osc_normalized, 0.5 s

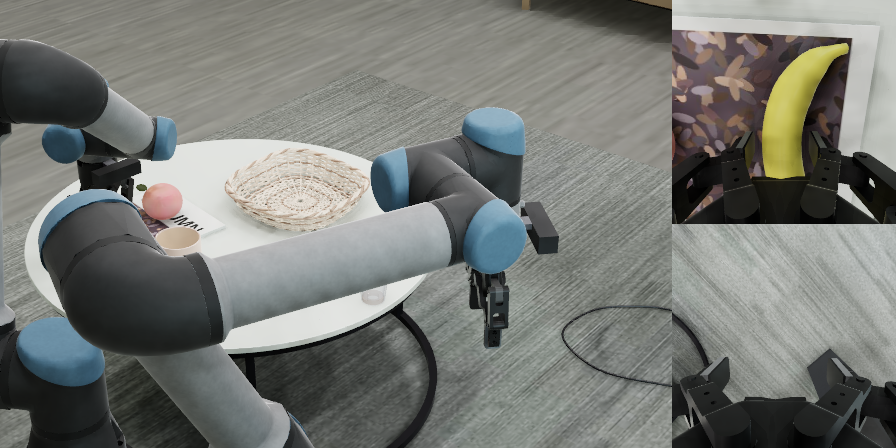R 332 -255 255, 2 -2 -100, -68 -73 0, 85. L 388 647 36, 0 0 -100, -99 10 0, 50. Camera -728 -910 1120, 65 57 -50, 66 -76 0

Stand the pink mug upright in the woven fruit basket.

[0.000, 0.000, 0.000, 0.000, 0.000, 0.000, -1.00, -0.067, -0.294, 0.392, -0.004, 0.001, 0.178, 0.30]
